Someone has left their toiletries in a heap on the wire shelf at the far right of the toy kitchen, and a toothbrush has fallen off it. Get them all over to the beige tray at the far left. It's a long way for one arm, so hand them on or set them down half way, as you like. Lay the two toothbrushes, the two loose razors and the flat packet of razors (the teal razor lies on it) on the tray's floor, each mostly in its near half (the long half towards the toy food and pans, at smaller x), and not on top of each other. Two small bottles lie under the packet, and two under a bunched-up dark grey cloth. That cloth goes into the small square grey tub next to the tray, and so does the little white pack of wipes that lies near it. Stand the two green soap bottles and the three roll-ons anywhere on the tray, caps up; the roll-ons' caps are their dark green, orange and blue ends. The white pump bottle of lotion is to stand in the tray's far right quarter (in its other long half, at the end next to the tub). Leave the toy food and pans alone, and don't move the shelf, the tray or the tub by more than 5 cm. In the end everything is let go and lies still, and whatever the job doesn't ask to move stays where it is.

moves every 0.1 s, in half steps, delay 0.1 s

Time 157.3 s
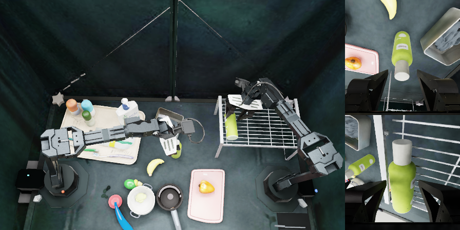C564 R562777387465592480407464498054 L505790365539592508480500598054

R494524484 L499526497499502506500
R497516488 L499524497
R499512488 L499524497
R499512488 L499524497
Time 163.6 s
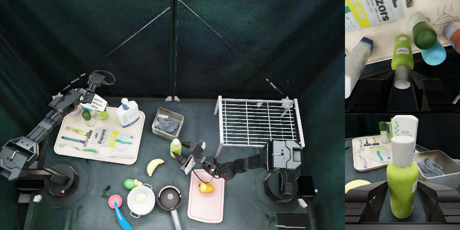C564 R503803366420522556443501418045 L419793412516593534409500542026

R501496498
R499496497
R501496498
hold
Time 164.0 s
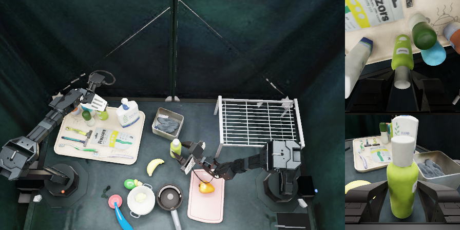C564 R503803366420521556443501418045 L419793412516593534409500542026

hold
hold
hold
R500500500500498500514 L500500500500500500529
R500498500499498502511 L500500500500500500529
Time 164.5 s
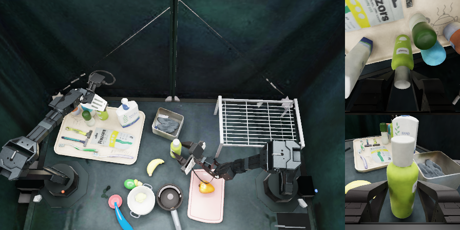C564 R503803365419521555443500418046 L419793412516593534409500542030

R502498501500500500508 L500500500500500500520
R503500503
hold
hold
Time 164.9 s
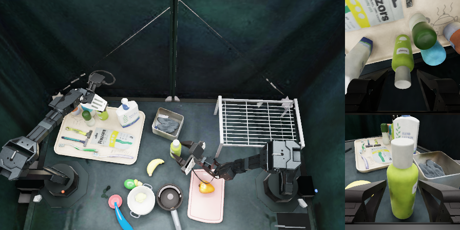C564 R503803365419521555444500417054 L419793412516593534409500542054

hold
hold
hold
R511494494 L498486495
R524494484 L496470489
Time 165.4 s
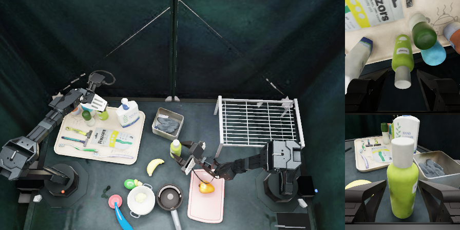C564 R503803365419521555444500417054 L419793412516593534409500542054

R533490475 L490454483
R536486468 L489438480
R532476468492494499500 L502422461505508498500
R527464473484490497500 L517412442506516501500
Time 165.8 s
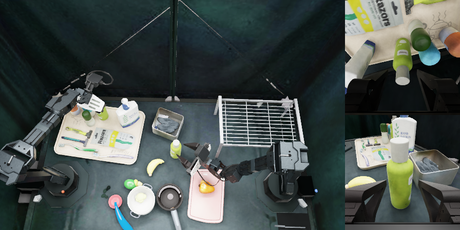C564 R509801362419522555443500418054 L417787408515594532409500542054

R513446490477484492500 L552414416506532501500
R501438507477482488500 L583422396505544502500
R505428528480484485500 L606448394502548501500
R506420531484484482500 L618470397500550500500
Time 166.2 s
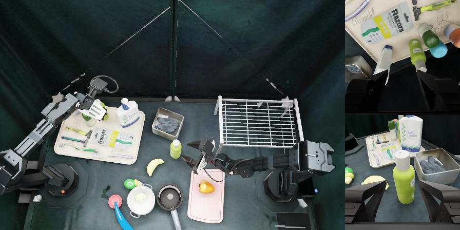C564 R512792360416533544451491413054 L427775393519593530419498558054

R520416535487486479500 L627490409498546499500
R530416537491488476500 L631508420496544500500
R544422539491494472500 L639516432496542500500
R553428539490500467500 L646516442496540498500
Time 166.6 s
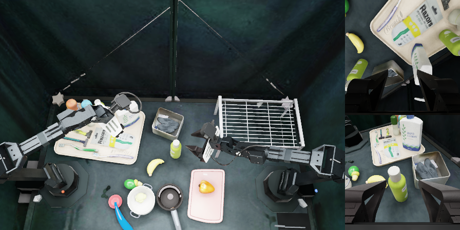C564 R517779365418548533457489410054 L448775377526594522438499579054

R554440537486506461500 L651514449499538497500
R549446532478510460500 L655512455500538496500
R553450530475514458500 L648510462501538494500
R557448529474516456500 L638510469502534495500
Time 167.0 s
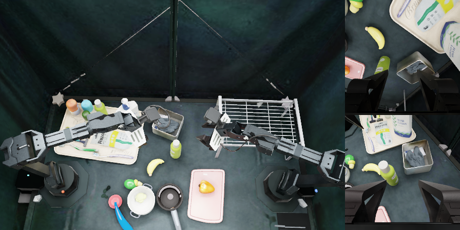C564 R528769370433569529453490413054 L474780369530594514458500591054

R570446529474518454500 L618506475503528493500
R579444528477518453500 L603504475503526493500
R580442526478518455500 L581500479501522492500
R575442524479518458500 L565496481501518494500
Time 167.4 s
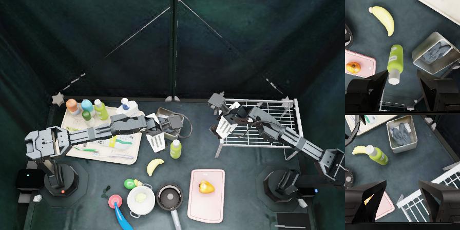C564 R541760374458588522442493419054 L493784366533594509473500596054

R562448523481516463500 L539490486502510495500
R550454520484514467500 L522486490502506495500
R538462517487512475500 L512482492502504495500
R530466516490512478500 L508484492
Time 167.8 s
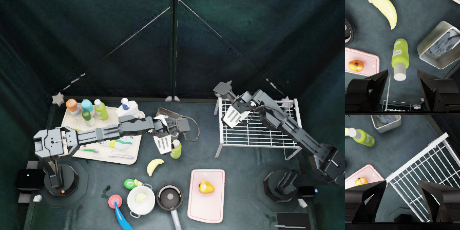C564 R553751376480597515435498424054 L499785365534594508478500598054

R514480513493508486500 L507482494
R501492512496506494500 L507482494
R495498511 L505486493
R493498510 L504488495
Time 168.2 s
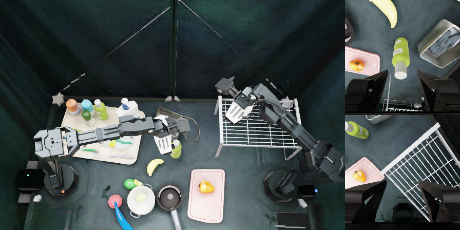C564 R557748377487598512433501426054 L499784364535593508479500598054

R493500510 L501492498
R492500509 L500492500
R495500507 L499494502
R497500503 L499494502
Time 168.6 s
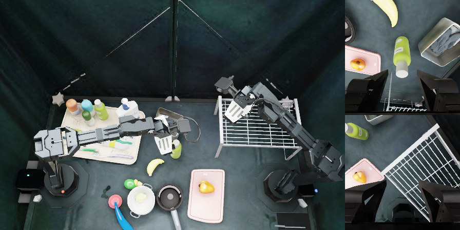C564 R556748378488598512432500427054 L500784364536593508479500598054

L500494500
L497494501
L497496501
hold
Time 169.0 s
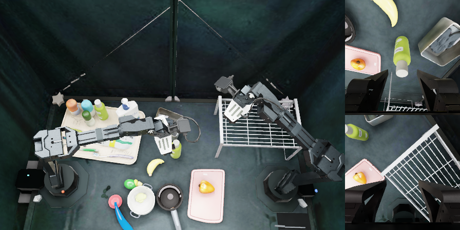C564 R556748378488598512432500427054 L500783364536593508479500598054

hold
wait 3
L511518500
L523532502498502499500
L530548502
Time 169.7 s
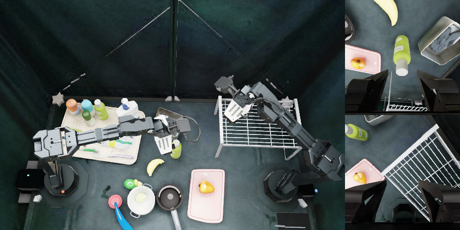C564 R556748378488598512432500427054 L500783364537592508480500598054

L529564504
L523558503
L516550503
L508538501
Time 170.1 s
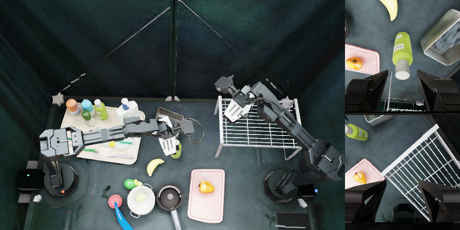C564 R556748378488598512432500427054 L505789365539592508480500598054

L503532499
L501526498
L499526497
L499526497
L499526497
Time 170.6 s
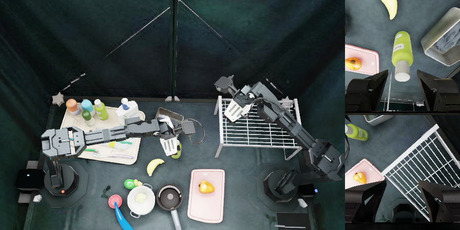C564 R556748378488598512432500427054 L506790365539592508480500598054

L498520499
L498512499
L498506499
hold
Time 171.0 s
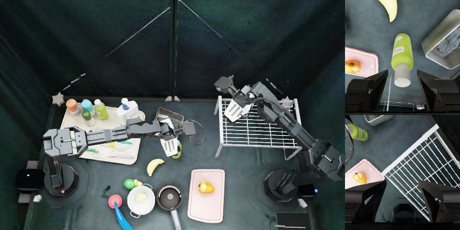C564 R556748378488598512432500427054 L506793365537593507480500598054

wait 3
L500500500500502500492
L501500498501502498492
L500500500501500498484
L500500500500500500484
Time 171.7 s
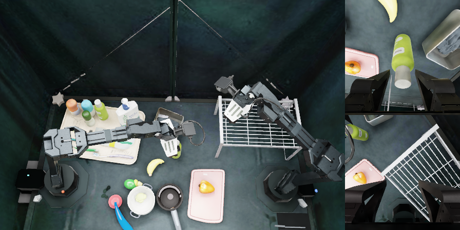C564 R556748378488598512432500427054 L505793365537593507481501598045

L500496500500500500484
L500496500500500500484
L501496503501500498484
L501496503501500498484
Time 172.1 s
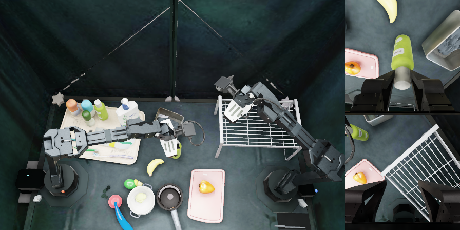C564 R556748378488598512432500427054 L505794364537593507481501598026

L502496501500500500492
L500496500500500500492
L502498501500500500492
hold
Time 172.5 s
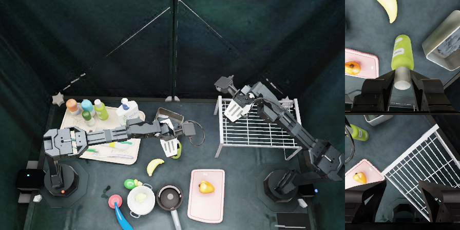C564 R556748378488598512432500427054 L505794364537593507481501598026

hold
hold
hold
hold
hold
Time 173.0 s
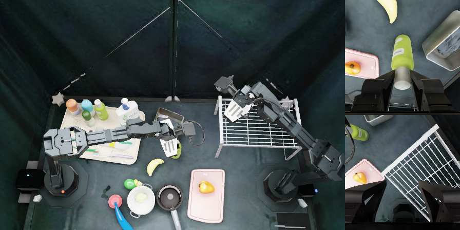C564 R556748378488598512432500427054 L505794364536593507481501598026

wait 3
L497478501
L496458500
L463440505501496498490
L432424511502490496490
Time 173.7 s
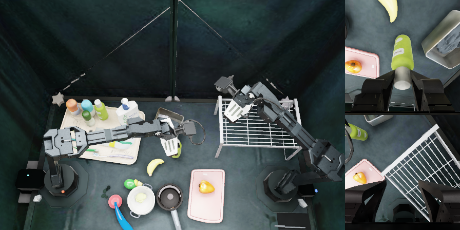C564 R556748378488598512432500427054 L505791364536593506481501598026

L388426521502484496490
L359442528501478498490
L345466530500474500490
L341478529500472500490
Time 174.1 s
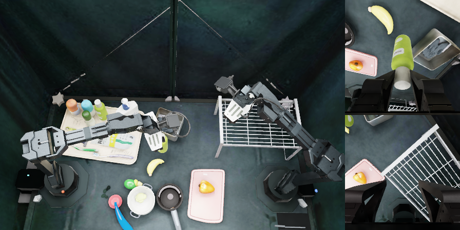C564 R556748378488598512432500427054 L487779367537592510473500596026

L340490526499470502490
L340496526499466502490
L342502527498462504490
L342508527498460504490
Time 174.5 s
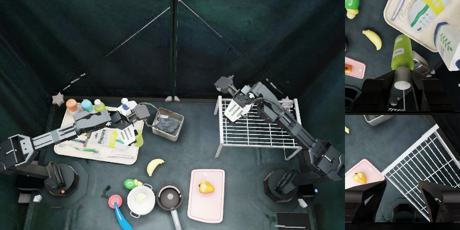C564 R556748378488598512432500427054 L460775372535592517456500590026

L343516529496456505490
L342520531496452505490
L344522532497446503490
L346526533497442503490
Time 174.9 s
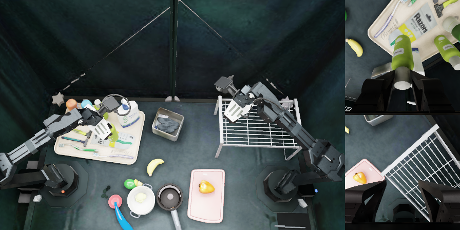C564 R556748378488598512432500427054 L433775378529592526433500575026

L350528533495436502490
L355528532494434504490
L361526528494434504490
L364524526495436502490
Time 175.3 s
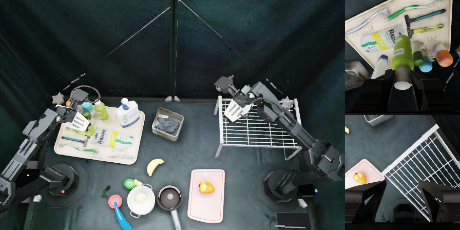C564 R556748378488598512432500427054 L407776385518592536410500544026

L384526541495440502490
L403526558496444500490
L460530576494470499490
L504528589494490499490
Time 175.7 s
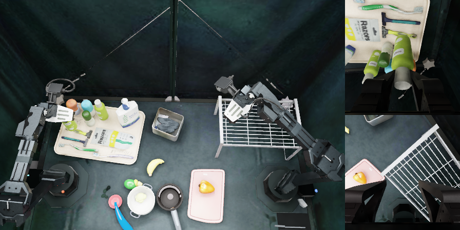C564 R556748378488598512432500427054 L387779393504592539401500510026

L523538571496504500490
L522550549496506500490
L511550525
L505550509
